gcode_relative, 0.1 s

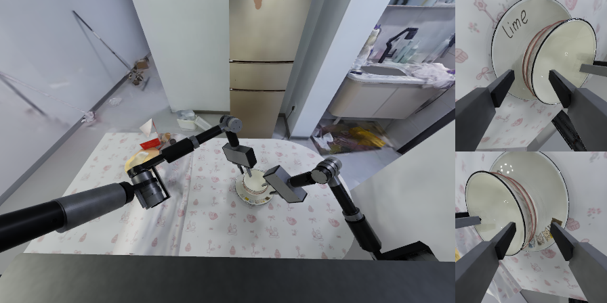R 464 -172 102, 27 33 -90, -58 -70 -43, 44. L 546 -75 105, -27 -33 -91, -58 -69 42, 44. Base. Camera 144 2 775, 63 2 -78, 2 -100 -1

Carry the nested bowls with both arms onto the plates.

T1 G91 G1 X0.2 Y-0.3 Z1.9 A0.0 B0.0 C0.0 S43.8
T2 G91 G1 X1.2 Y0.2 Z2.0 A0.0 B0.0 C0.0 S44.0
